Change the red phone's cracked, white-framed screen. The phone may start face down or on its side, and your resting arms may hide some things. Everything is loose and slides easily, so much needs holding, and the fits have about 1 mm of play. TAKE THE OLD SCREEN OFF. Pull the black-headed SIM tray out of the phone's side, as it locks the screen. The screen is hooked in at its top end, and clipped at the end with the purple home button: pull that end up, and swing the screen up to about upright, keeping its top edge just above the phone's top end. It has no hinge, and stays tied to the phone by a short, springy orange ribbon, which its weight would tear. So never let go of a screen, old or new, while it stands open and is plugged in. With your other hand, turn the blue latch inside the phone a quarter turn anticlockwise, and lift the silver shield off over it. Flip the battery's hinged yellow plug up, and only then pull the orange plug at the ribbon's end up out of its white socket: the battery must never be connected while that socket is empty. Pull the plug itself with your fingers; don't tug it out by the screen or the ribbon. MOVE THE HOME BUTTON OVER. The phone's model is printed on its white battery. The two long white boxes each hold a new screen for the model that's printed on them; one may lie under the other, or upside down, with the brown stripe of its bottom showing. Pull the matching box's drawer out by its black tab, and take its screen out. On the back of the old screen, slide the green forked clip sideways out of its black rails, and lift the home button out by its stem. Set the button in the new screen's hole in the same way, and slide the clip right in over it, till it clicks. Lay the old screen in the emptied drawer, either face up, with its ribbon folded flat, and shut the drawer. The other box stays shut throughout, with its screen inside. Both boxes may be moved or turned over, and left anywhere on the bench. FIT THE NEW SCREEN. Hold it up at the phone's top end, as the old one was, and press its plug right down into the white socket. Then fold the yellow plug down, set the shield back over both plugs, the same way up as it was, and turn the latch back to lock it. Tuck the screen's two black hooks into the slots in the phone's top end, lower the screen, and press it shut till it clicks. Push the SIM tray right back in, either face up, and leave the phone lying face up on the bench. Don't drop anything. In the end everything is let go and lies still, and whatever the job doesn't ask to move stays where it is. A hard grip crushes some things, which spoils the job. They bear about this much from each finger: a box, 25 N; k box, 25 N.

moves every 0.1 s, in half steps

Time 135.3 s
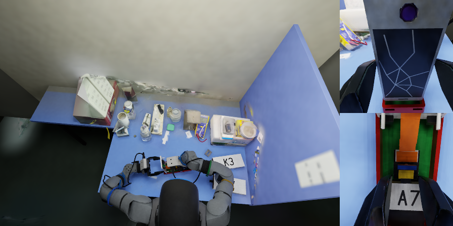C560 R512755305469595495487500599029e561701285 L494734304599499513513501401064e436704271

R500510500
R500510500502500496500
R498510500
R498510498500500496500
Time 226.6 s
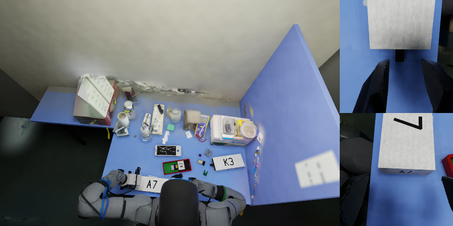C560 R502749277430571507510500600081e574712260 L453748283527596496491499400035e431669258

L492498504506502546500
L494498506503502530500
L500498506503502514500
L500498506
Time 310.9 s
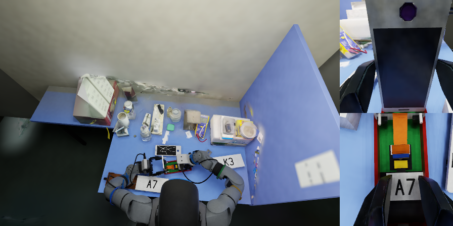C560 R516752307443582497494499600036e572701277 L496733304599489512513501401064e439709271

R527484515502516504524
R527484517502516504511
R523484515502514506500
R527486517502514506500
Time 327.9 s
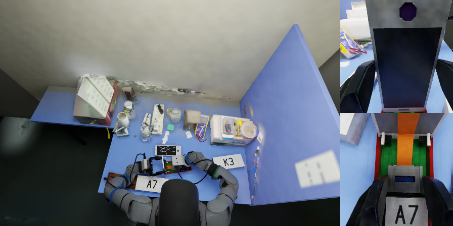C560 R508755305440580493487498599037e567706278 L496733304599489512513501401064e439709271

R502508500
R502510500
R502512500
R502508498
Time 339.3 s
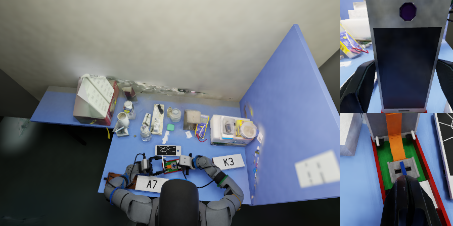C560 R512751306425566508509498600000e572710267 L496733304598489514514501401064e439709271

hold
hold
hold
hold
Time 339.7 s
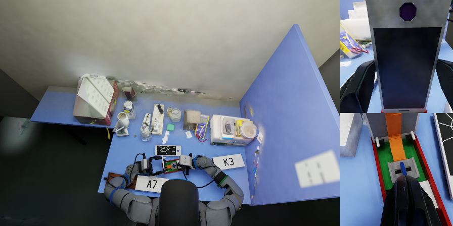C560 R512751306424565508510499600000e572710266 L496733304598489514514501401064e439708271

R504498500499496514500 L502496498
R510494502501494530500 L502492498498498504490
R514490503502492542500 L510492502497496514490
R510484506504492544500 L518492503497494524490
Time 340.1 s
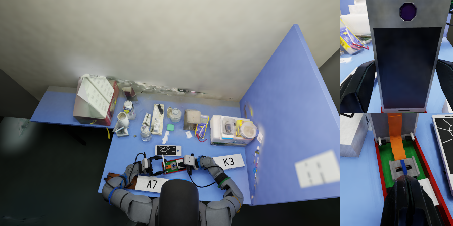C560 R513751306414552505506501600000e572712265 L496733305599496516516499401064e437706271

R506486506504494532500 L518494501499496518490
R508490504503494530500 L520494501499498520490
R510490502504494536500 L522494503499500522490
R508492502503496528500 L516494501499500518490
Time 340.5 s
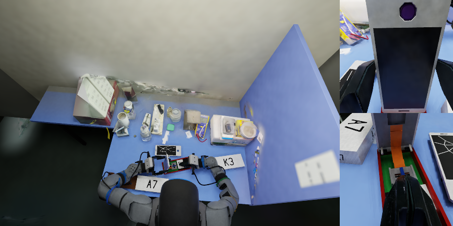C560 R514749306406533502503501600000e568715265 L499734305598511517517499402064e435699273

R508496502503498514500 L516494501499500516490
R502496502 L516492503499500518490
R498496502 L518494503499502520490
R494496500 L516492503501500516490
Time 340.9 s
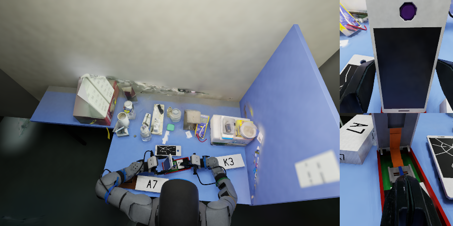C560 R516749307405530502503500600000e567715265 L501735305596523517517499402064e434695274

R494498500 L516492503501500514490
R496498500 L516490503501500512490
L516490503501500512490
L512488503502500506490
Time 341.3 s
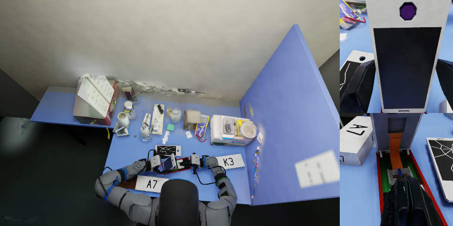C560 R515748307404529502502500600000e567715266 L503735306593533517519498402064e434693275

L512488503502500506490
L512488505502502506490
L512490505502502508490
L512490505502500508490
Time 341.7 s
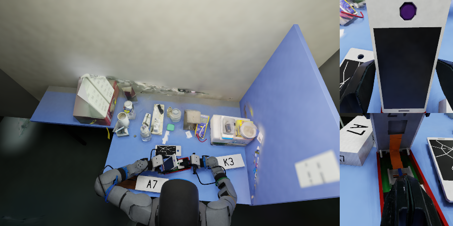C560 R515748307404530502502500600000e567715266 L504736306591539516518498402064e434691275

L512490505502500510490
L510488504502500506490
L510488504502500506490
L510488506502500506490
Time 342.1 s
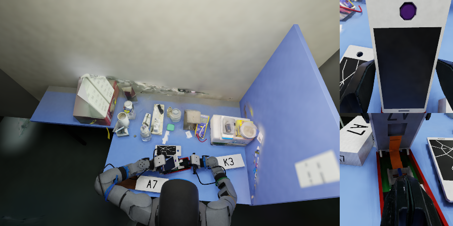C560 R515748307404530502502500600000e567715266 L505737305588546515518499402064e434690276

L512490507502500508490
L514490507502500508490
L514490507502500508490
L512488507
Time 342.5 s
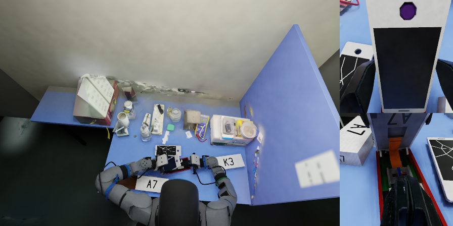C560 R515748307404530502502500600000e567715266 L506738306584552514517499401064e435689278

L510486506
L510484506
L510484506
L510484506
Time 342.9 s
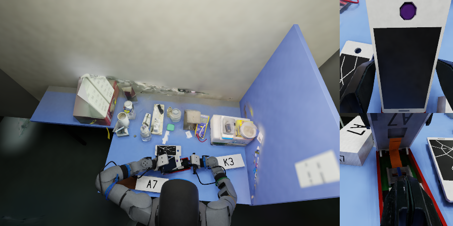C560 R515748307404530502502500600000e567715266 L506738306583553514517499402064e435689278

L508484506504500496490
L508484506504500496490
L508488504
L504492504
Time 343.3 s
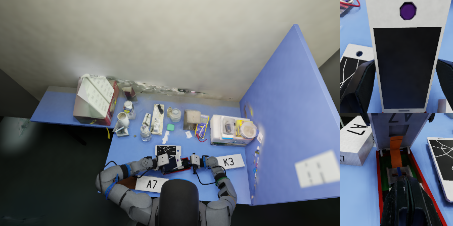C560 R515748307404530502502500600000e567715266 L507737306584553515518500402064e435689278

L502496502
L502496502
hold
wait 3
R512498499
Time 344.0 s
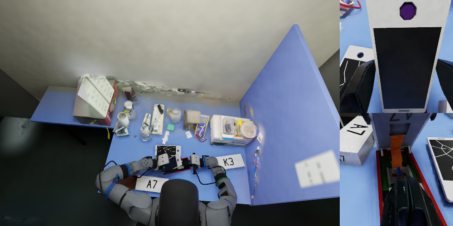C560 R515748307405530502502500600000e567715266 L507736306584552515518500402064e435689278

R522494497 L502502500498500502490
R530490499 L502504500498500504490
R532488498 L502506500498500506490
R532488496 L500506498498498508490
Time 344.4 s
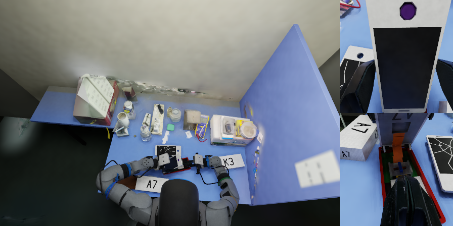C560 R520747306405530501501500600000e569714265 L507736306583553515517500402064e436689279

R534490496 L500506498498498508490
R534490498 L500506498498498508490
R532492498 L498508500498500506490
R532496494498512498500 L500508500496500508490
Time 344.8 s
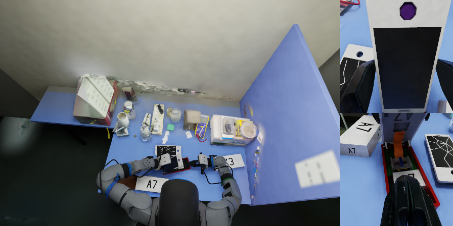C560 R526745306405530501502500600000e572713264 L508737306581556515518500402064e436688280

R532500491498520496500 L502510500497498512490
R531500487498526494500 L502512500497498514490
R518496495500520498500 L500510498497498512490
R512502493500528496530 L500512500497498514490
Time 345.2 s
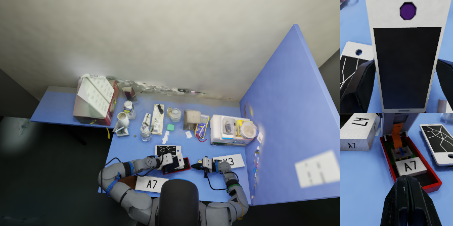C560 R530746303407533513515502599004e577711256 L509738306577562515519500402064e438688282

R510508492500536494530 L502514500497498516490
R511512483498544492521 L504518500495500520490
R509512486500544490505 L502520500495498520490
R509514486500544490500 L500520500495498522490
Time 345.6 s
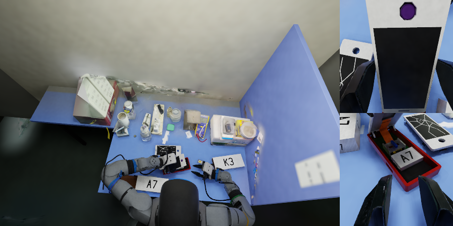C560 R532749300414537536540504592029e580709245 L510739306571569514518501402064e440688285

R511514485501544488500 L498522502495498522490
R508508492502528490500 L498516502495498516490
R508506492502526490500 L496516502495498514490
R510510490500528490500 L496516502497498514490
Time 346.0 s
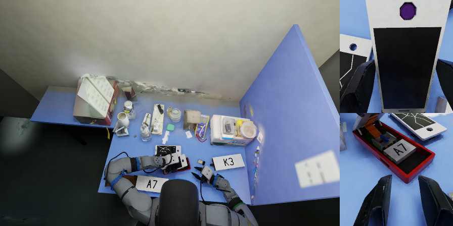C560 R534751299425542552558502582029e580708238 L511741307565575512518500402064e444688288

R509512484498528492500 L498514502497498514490
R506506492500516494500 L498518502495498518490
R504504498502506496500 L500520504495498522490
R502504496 L498518502497498518490
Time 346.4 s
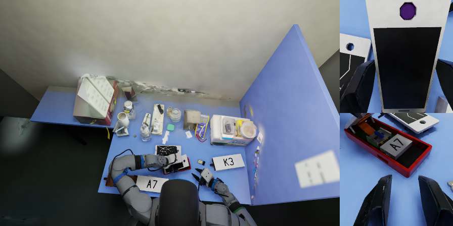C560 R534751298431544558565501576029e580707234 L512743307558581511518500402064e448688292

R502504496 L494518502497498518490
R502504496 L494518504497498518490
R502504494 L496518504495498520490
R502502496 L494518504495498520490
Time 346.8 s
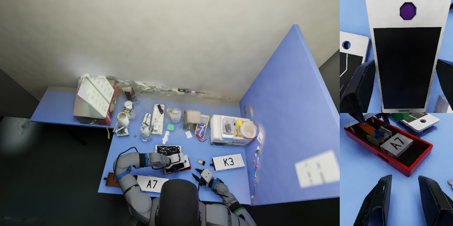C560 R535752298432544558565501576029e580707234 L513745307551586509518500402064e452688294

L494516504497498518490
L494514504497498516490
L494514504497498514490
L494512504497498514490
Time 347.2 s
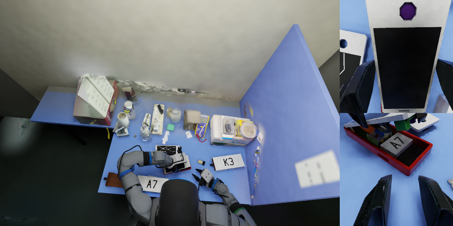C560 R535752298432544558565500576029e580707234 L513747307544590508519499402064e456688296

L494512502499498514490
L494512502499498516490
L494512504499498516490
L494512504497498514490
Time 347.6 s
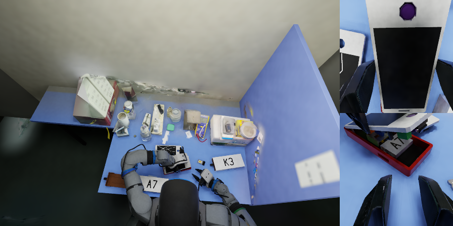C560 R535752298432544558565500576029e580707234 L514749307538592507519500402064e460688298

L492510504497498512490
L494510504499498512490
L494512502499500514490
L494512502499500516490
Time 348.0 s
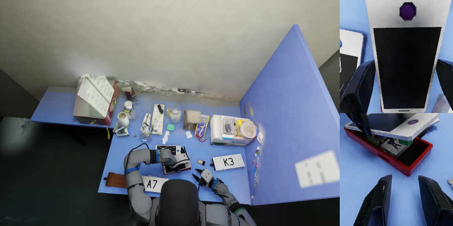C560 R535752298432544558565500576029e580707234 L514750307532594506519500402064e463689299

L494510504499498514490
L492508504498498510490e510508502
L492504504e502508500
L492502504
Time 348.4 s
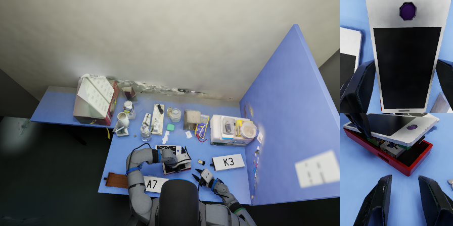C560 R535752298432544558565500576029e580707234 L514751307528596505520499402064e465689299

L494502504
L496504502
L496504502
L496502502
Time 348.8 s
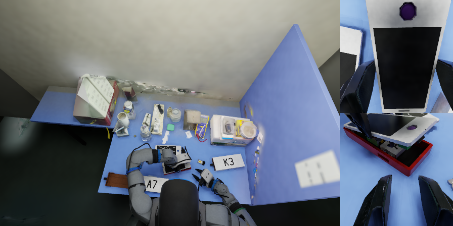C560 R535752298432544558565500576029e580707234 L513751307527596505519499402064e465689299

hold
hold
hold
L500504500500498504490
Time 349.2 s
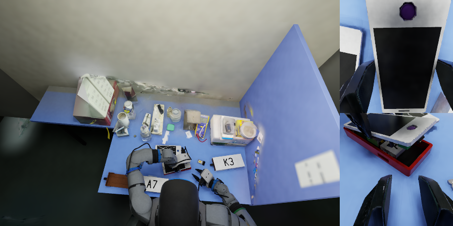C560 R535752298432544558565500576029e580707234 L513751307527596505519499402064e465690299

L500508500498498508490
L500512500497498512490
L498512502497498514490
L498510502497498514490
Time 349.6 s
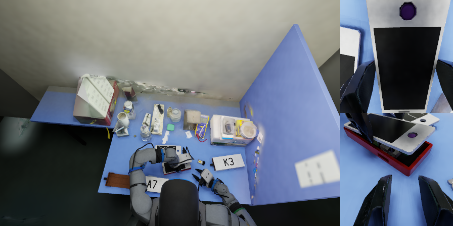C560 R535752298432544558565500576029e580707234 L514753307521598504520500402064e469690300

L496510502499500512490
L498508500499500512490
L498508502499500512490
L496504502498498508490
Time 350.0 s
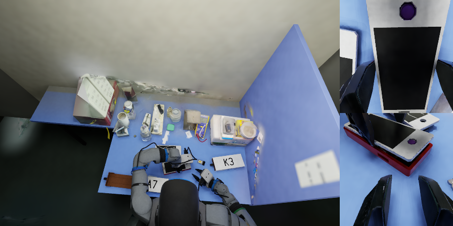C560 R535752298432544558565500576029e580707234 L514754307514599503519500402064e473690300

hold
hold
hold
hold
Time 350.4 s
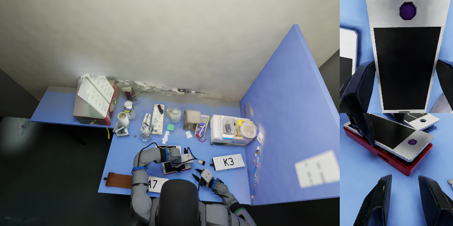C560 R535752298432544558565500576029e580707234 L514755307514599502520500402064e473690300

L498500502500500502508
hold
hold
hold
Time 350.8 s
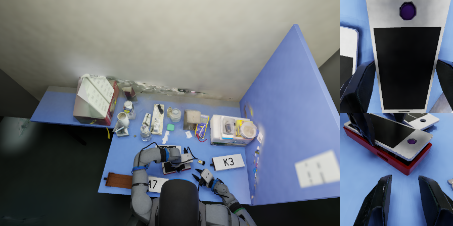C560 R535752298432544558565500576029e580707234 L513755307513599502520500402064e474690300

hold
L500500498500502500514
L500500500500500500510
L500500498500500500505
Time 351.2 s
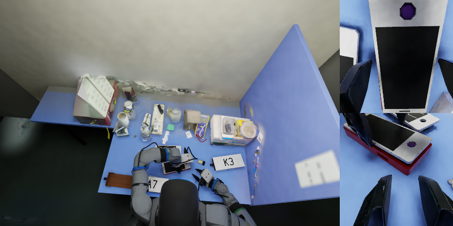C560 R535752298432544558565500576029e580707234 L513754308513599502520500402075e474690300

hold
hold
hold
L502484498
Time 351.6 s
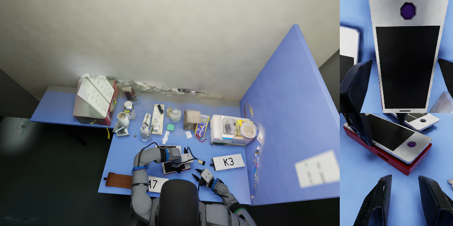C560 R535752298432544558565500576029e580707234 L513754308512599503520500402075e474690300

L502466500
L524468503501500486460
L542480506503500476460
L540492506503500478470
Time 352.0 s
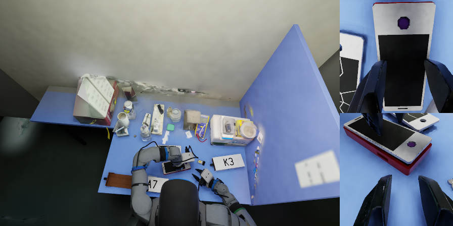C560 R535752298432544558565500576029e580707234 L517750308519598503520499402038e473688300

L538498508505500480489
L536500508505500480500
L538502508505500480500
L534500506503502482500
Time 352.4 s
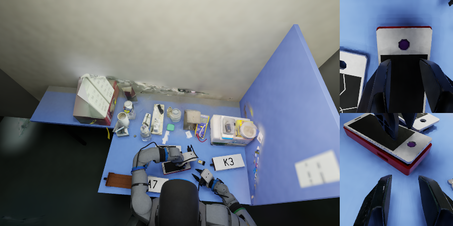C560 R535752298432544558565500576029e580707234 L522750309529595506520500402031e473690300

L522508503501502488500
L514512503502500494500
L508516502
L504516502
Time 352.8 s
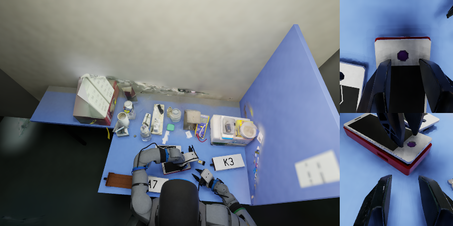C560 R535752298432544558565500576029e580707234 L525752309533594506520499402031e473691300

L500518502
L502518502
L502514500
L500510500
